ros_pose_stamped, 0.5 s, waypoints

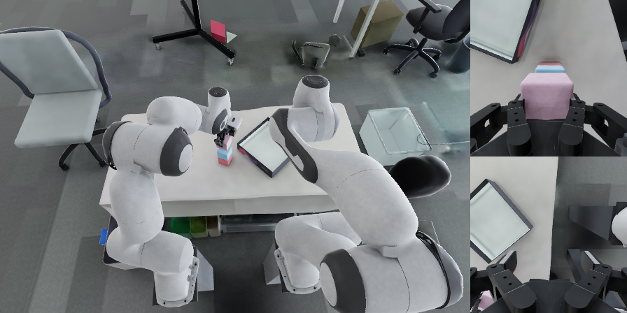R 324 -247 403, -2 1 -100, -100 -1 2, 85. L 529 16 196, 0 0 -100, -89 46 0, 47. Camera -162 -6 1209, 51 -2 -86, -8 -100 -2
right_pose: {position: {x: 0.3244, y: -0.2474, z: 0.4029}, orientation: {x: 0.711, y: -0.703, z: -0.009, w: 0.003}}
right_gripper: {position: 0.0849}
left_pose: {position: {x: 0.5287, y: 0.0162, z: 0.1963}, orientation: {x: -0.520, y: 0.854, z: -0.001, w: 0.001}}
left_gripper: {position: 0.0467}

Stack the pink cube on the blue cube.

left_pose: {position: {x: 0.5259, y: 0.0193, z: 0.1928}, orientation: {x: -0.515, y: 0.857, z: -0.002, w: -0.001}}
left_gripper: {position: 0.0068}
